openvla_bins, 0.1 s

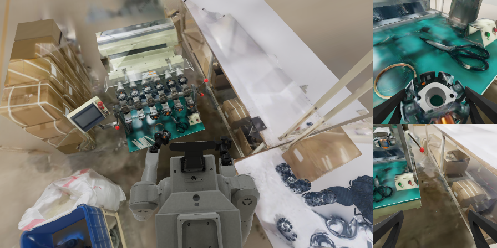R 254 107 1444, -4 -65 76, 100 -4 2, 90. L -186 87 1657, 33 -58 74, 94 31 -18, 81. Camera 1563, 0 -47 -88

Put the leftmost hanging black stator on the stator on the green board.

128 128 128 128 128 128 253 128 129 130 128 128 128 116
